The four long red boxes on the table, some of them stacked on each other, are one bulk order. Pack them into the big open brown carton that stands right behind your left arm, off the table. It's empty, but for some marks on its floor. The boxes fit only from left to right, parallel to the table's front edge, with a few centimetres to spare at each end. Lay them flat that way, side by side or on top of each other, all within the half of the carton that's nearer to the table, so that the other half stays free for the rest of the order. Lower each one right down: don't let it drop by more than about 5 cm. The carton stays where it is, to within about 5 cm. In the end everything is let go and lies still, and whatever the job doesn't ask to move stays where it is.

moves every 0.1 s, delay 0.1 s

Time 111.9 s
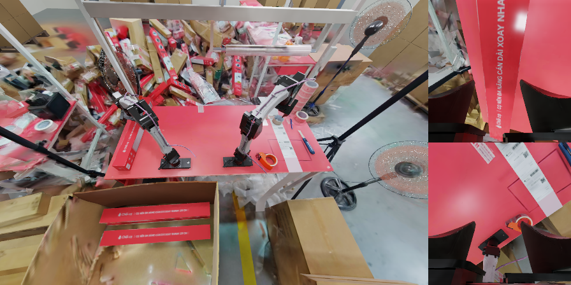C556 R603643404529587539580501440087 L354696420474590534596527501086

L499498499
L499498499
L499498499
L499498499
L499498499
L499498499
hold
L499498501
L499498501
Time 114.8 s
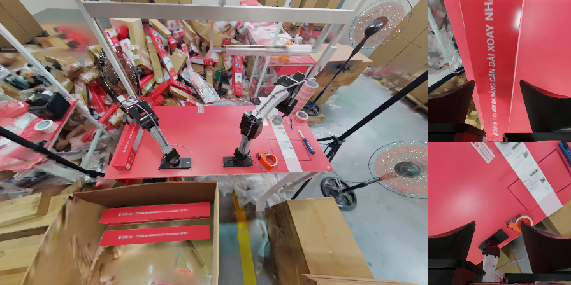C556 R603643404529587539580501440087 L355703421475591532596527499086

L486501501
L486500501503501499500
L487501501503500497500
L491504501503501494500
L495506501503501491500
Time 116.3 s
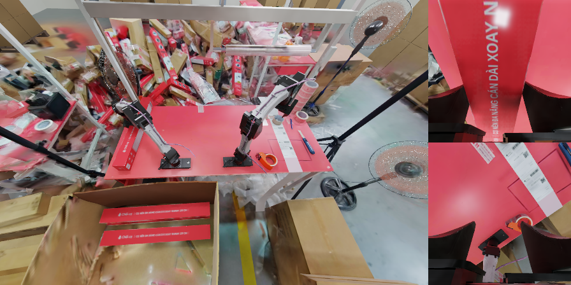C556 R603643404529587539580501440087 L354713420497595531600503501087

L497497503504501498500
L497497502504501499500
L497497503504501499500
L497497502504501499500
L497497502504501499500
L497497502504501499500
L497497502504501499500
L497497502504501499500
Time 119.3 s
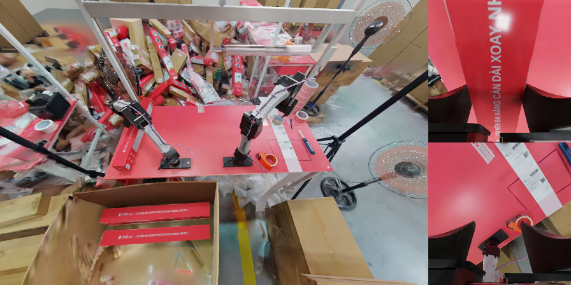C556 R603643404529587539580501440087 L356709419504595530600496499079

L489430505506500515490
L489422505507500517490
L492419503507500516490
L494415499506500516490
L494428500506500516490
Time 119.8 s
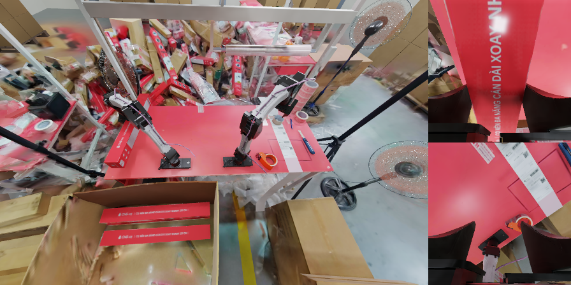C556 R603643404529587539580501440087 L354695417500596528600500500079

L492425490507500517490
L494420477506499516490
L496429480506500515490
L492428467506498518490
L494429455506498518490
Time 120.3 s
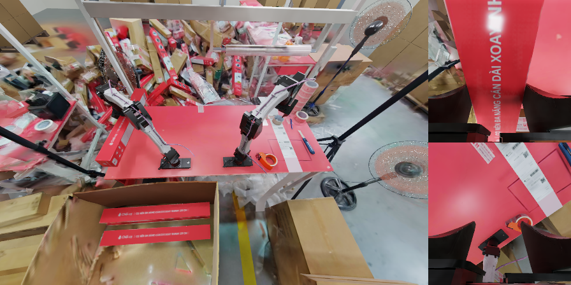C556 R603643404529587539580501440087 L353679412494595529600506500079

L498440462505498515490
L500447463504498514490
L505456464503499512490
L509461460502499510490
L508465467502499510490
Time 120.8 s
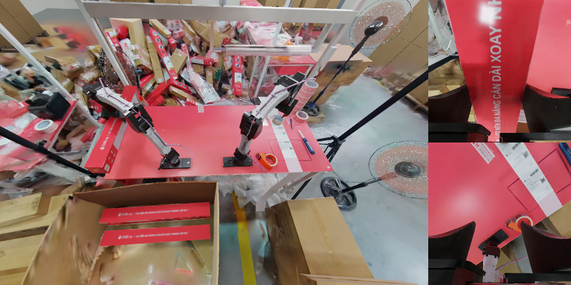C556 R603643404529587539580501440087 L351667397485594531599514505079

L508466465503498510490
L510467464503498510490
L510467458502497509490
L509469468502498509490
L510470468502497509490
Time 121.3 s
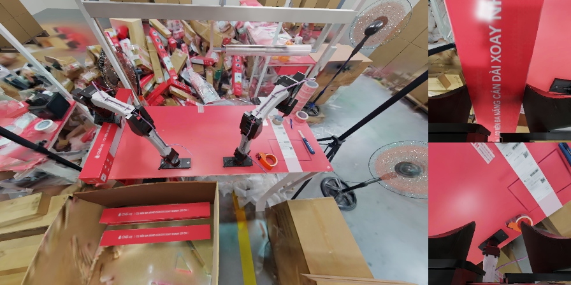C556 R603643404529587539580501440087 L351662382480594529598517511079

L510472466502496509490
L511472459502495509490
L510474470502496509490
L511474471501496509490
L512476469501495508490
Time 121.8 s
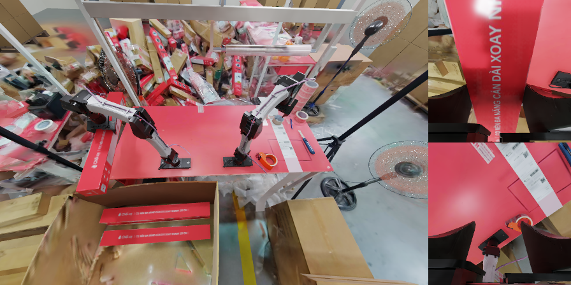C556 R603643404529587539580501440087 L351658367475593527596520520079

L512477465501494508490
L511476459500491508490
L512477459500490508490
L512478464500491508490
L512478464500491509490
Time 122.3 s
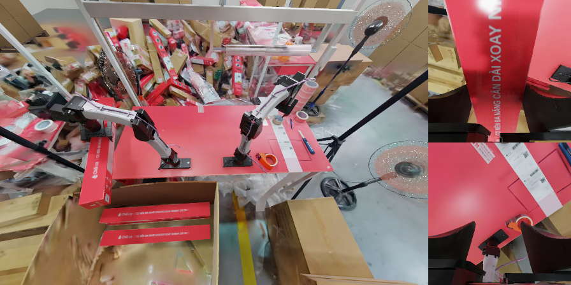C556 R603643404529587539580501440087 L353656350471593524592521532079

L513479464500490508490
L513480466500490508490
L514481465499489507490
L514481465499489507490
L514481467499490508490
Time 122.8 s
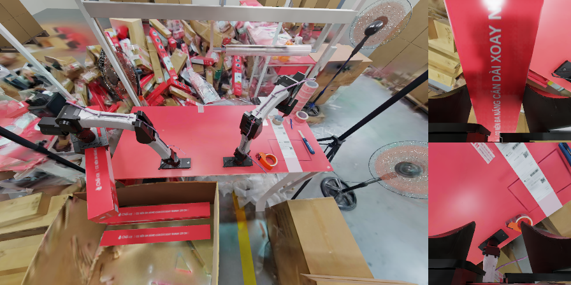C556 R603643404529587539580501440087 L355655333467593518585522548079

L514480466498489508490
L515480466498488508490
L515480469498489508490
L517480468497488508490
L518480467497488508490
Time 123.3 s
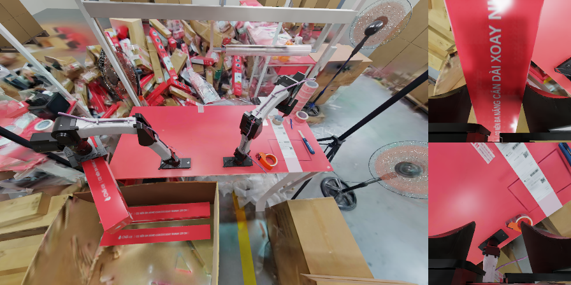C556 R603643404529587539580501440087 L360655316464593511575521563079

L517480469497489508490
L519480468496488508490
L520480469496488507490
L519480471496489507490
L521480470495489507490
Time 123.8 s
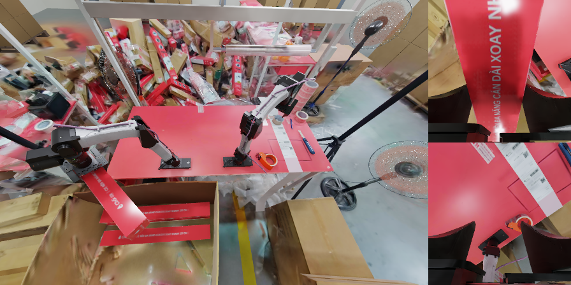C556 R603643404529587539580501440087 L368655301462593504561522577079

L523481469495488507490
L522481471495489507490
L524481472495488506490
L524481472494488506490
L524482474494489506490
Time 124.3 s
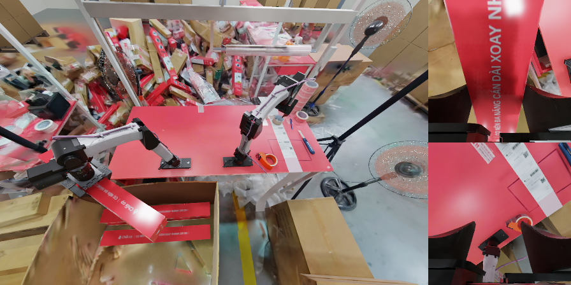C556 R603643404529587539580501440087 L379655287462592496545522587079

L526483474494488505490
L528483474494488505490
L527483475494489505490
L529483475493488505490
L530483476493488504490
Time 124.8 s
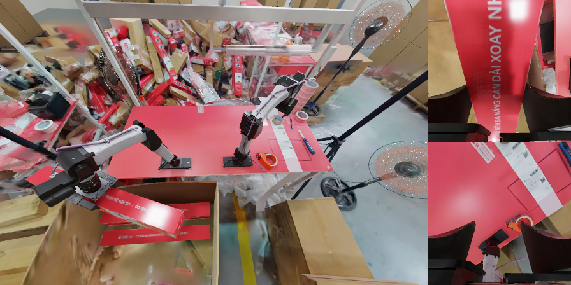C556 R603643404529587539580501440087 L392654276463592488527523594079

L529484478494489504490
L530484479493489504490
L529485481493490503490
L526485485493491503490
L519485488493493503490
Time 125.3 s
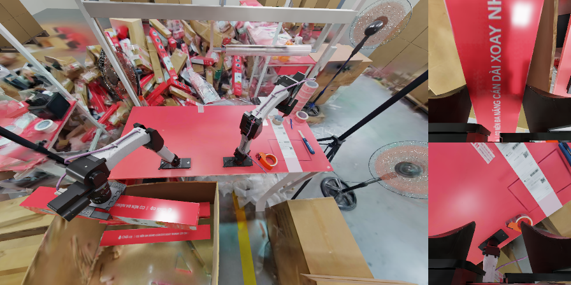C556 R603643404529587539580501440087 L406654267466592481509523597079

L515485490493495503490
L512485492493496503490
L510485492493496503490
L508485493493497503490
L506485494493498503490
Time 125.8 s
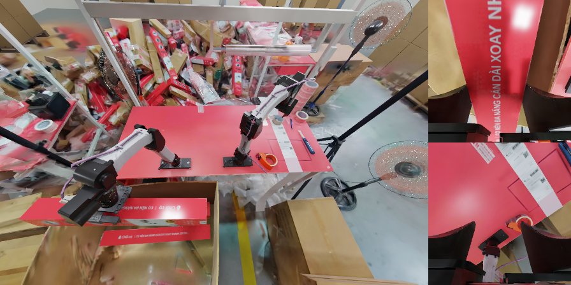C556 R603643404529587539580501440087 L414654264468592478501524597079

L505485494493498503490
L505484494493498503490
L505484494493498502490
L503484495493499502490
L501484496493500502490
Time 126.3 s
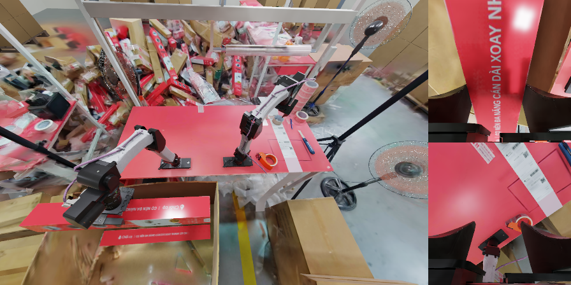C556 R603643404529587539580501440087 L417654263469592477497523597079

L500484498493500502490
L499484498493500502490
L499484499493500502490
L499484499493500502490
L499484499493500502490
L499484499493500502490
L499484499493500502490
L499496495497500502490
L500509491502500502490
L501524489508500502490
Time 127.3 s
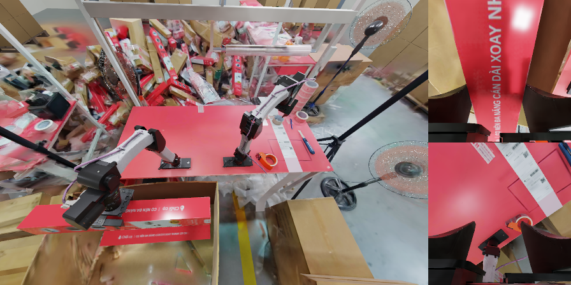C556 R603643404529587539580501440087 L417654261468591475496525597079

L501538485513501502490
L499537487512501501490
L498537488510501502490
L498536490508501502490
L498543491510502502490
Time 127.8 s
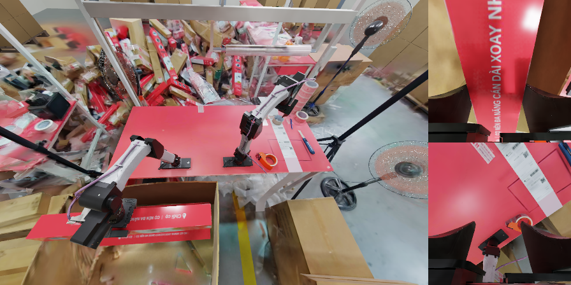C556 R603643404529587539580501440087 L418665255467593484495515599079

L499553493512502501490
L499556493510501501490
L500553495509501501490
L500550498508501501490
L499550498508501501490
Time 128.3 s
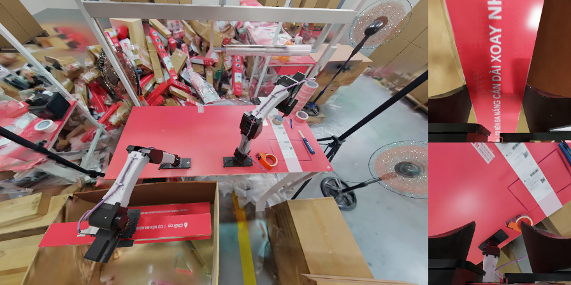C556 R603643404529587539580501440087 L418682249467594490495509599079

L499553499508501501490
L499541504508501501490
L500541506508500501490
L500543505506500501490
L500550503506500501490
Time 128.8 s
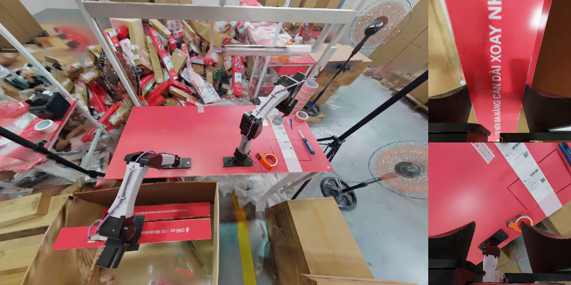C556 R603643404529587539580501440087 L418697244466594492495507600079

L500543510508500501490
L500544512509501501490
L500545511507501501490
L499550508505501501490
L500542514507500501490
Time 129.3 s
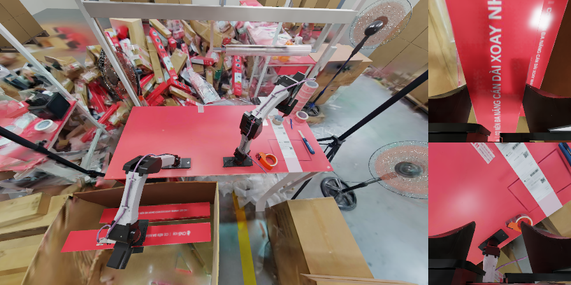C556 R603643404529587539580501440087 L418711242466594492496506600079

L501543517508500501490
L500544515506500501490
L500551512505500501490
L501542518508500501490
L501543520509500500490
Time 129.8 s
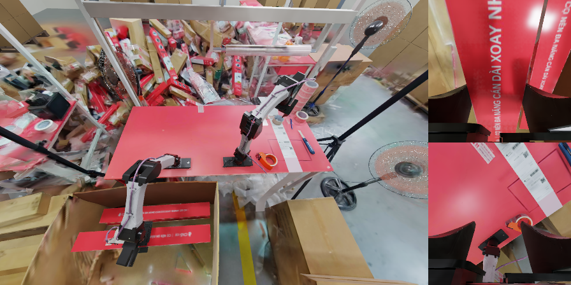C556 R603643404529587539580501440087 L418726241466594493496506600079

L500541517506500501490
L500541514505500501490
L500539519507500501490
L501535520508500501490
L500529518506500501490
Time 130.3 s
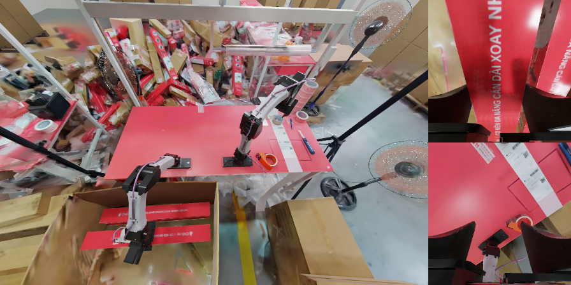C556 R603643404529587539580501440087 L419739242466594494496505600079

L500524517506500501490
L500522517506500501490
L500521518506500501490
L500521517506500501490
L500521518506500501490
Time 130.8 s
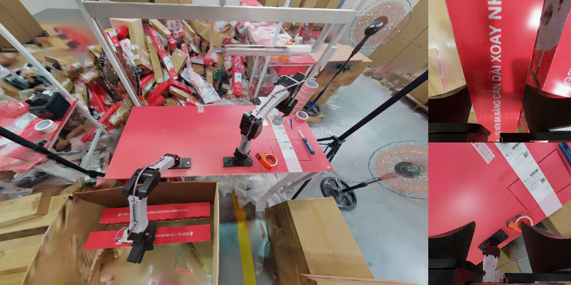C556 R603643404529587539580501440087 L419744241466594494496505600079

L500521518506500501490
L500518519506500501490
L500515519506500501490
L500513519506500501490
L500513518506500501490
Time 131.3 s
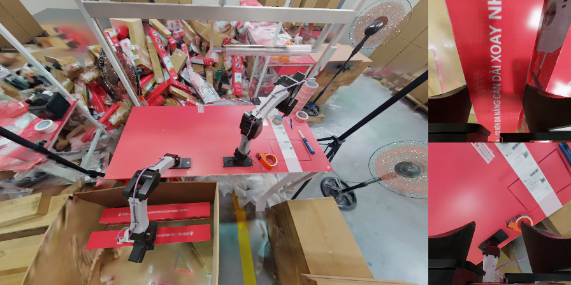C556 R603643404529587539580501440087 L419746242466594494496505600079

L500513518506500501490
L500512518506500501490
L500512518506500501490
L500512518506500501490
L500512518506500501490
L500514520506500501490
L500515519506500501490
L501513516505500501490
L500510512504500501490
L500509511503500501490
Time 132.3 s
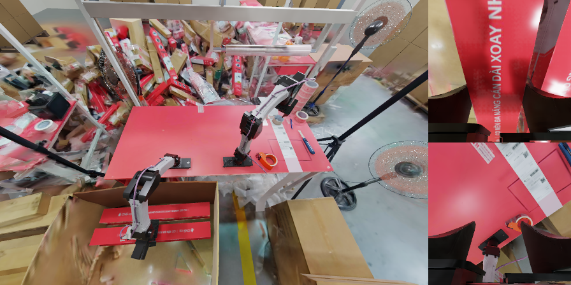C556 R603643404529587539580501440087 L419750246466594499496500600079

L500510511
L501511513504500500490
L501510513504500500490
L500510511503500500490
L500512510503500500490
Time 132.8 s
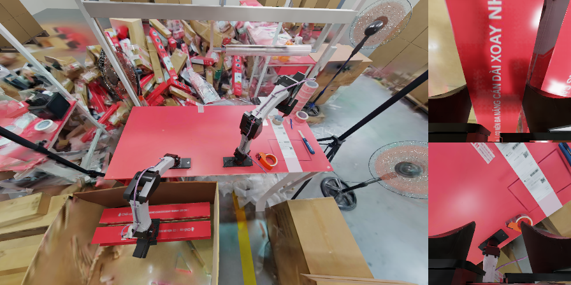C556 R603643404529587539580501440087 L419752248466594499496499600079

L500514509503499501490
L500515509503500501490
L500518510504500501490
L500500500500500500490
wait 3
L500501500500500500514
L500501500500500500510
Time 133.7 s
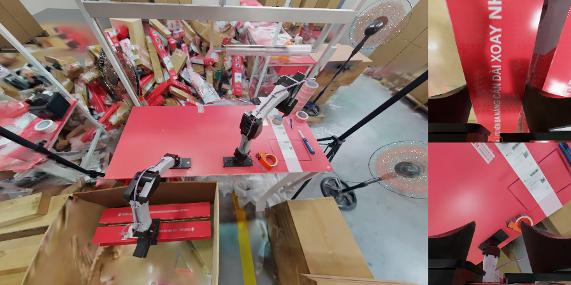C556 R603643404529587539580501440087 L419753248466594499496500600079

L500501500500500500508
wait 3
L501490501
L501479501
L501462500
L500446495
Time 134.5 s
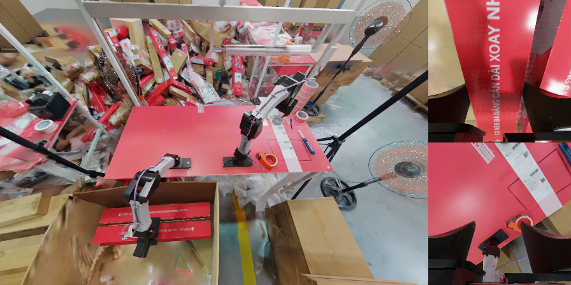C556 R603643404529587539580501440087 L419752249466594501496498600087

L500432495496500500500
L501427498496500500500
L502426503497500500500
L502427504496500500500
L503428505496500500500
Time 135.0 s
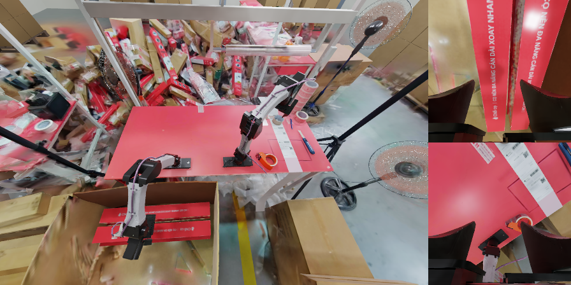C556 R603643404529587539580501440087 L419726251466594502496497600087

L503428507496500500500
L504428507496500500500
L504429507496500500500
L503434507496500500500
L503440507496500500500
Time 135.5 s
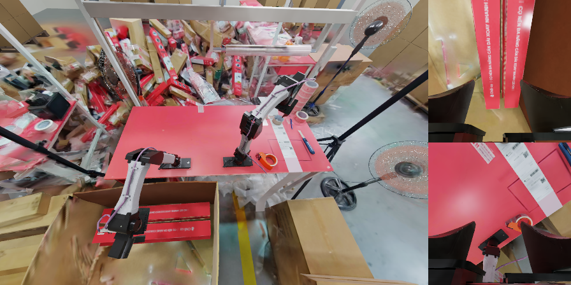C556 R603643404529587539580501440087 L420698255466594501496497600087

L503450506497500500500
L503458505
L502473504
L502484503
L501491503
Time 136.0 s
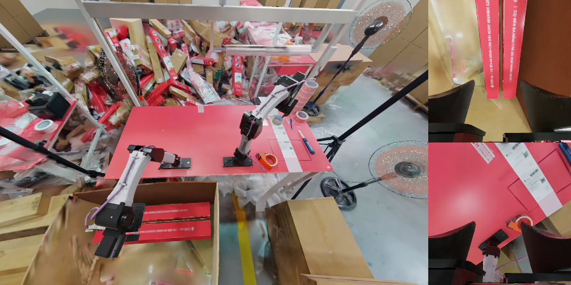C556 R603643404529587539580501440087 L421683256465594499496499600087

L501492503
L501493503
L502493504
L502493504
L501493504
L502493504
L502493504
L501493504
L501493504
L502493504
L502493504
L502493504
L501493504
L502493504
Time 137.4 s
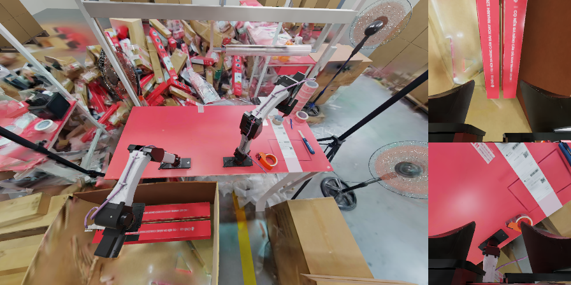C556 R603643404529587539580501440087 L421682256465594499496499600087

L501493502
L501494502
L501494502
L501493502
L501493502
L501494502
L501494502
L501494502
L501494502
L501494502
L501494502
L501494502
L501494502
L501496501
hold
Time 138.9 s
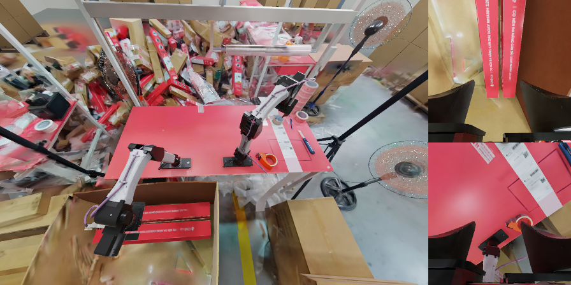C556 R603643404529587539580501440087 L421681257465594499496500600087

hold
hold
hold
hold
hold
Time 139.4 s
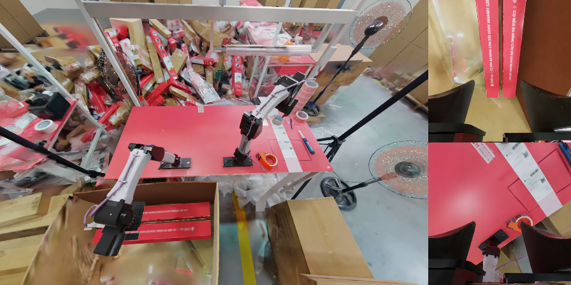C556 R603643404529587539580501440087 L421680257465594499496500600087

done
